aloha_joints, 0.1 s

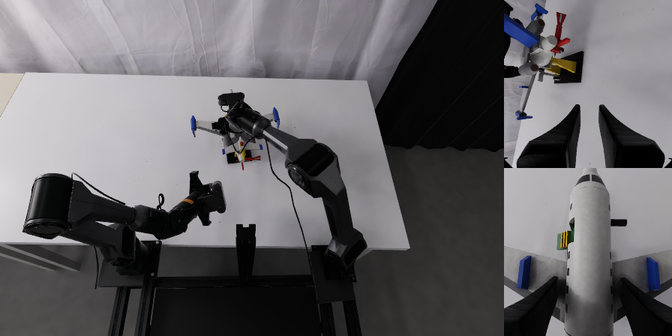R joints 36 123 -100 -20 49 44, 421 16 128, 49 8 -87, 17 -99 0, 69. L joints -82 76 -18 -87 -41 107, 186 82 116, 72 -33 -60, -68 -21 -70, 20. Camera -191 -29 918, 49 -1 -87, 2 -100 2
[-1.431, 1.334, -0.316, -1.519, -0.709, 1.869, 0.20, 0.623, 2.138, -1.743, -0.353, 0.856, 0.762, 0.69]

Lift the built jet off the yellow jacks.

[-1.431, 1.334, -0.316, -1.519, -0.709, 1.869, 0.21, 0.623, 2.138, -1.742, -0.353, 0.856, 0.762, 0.66]
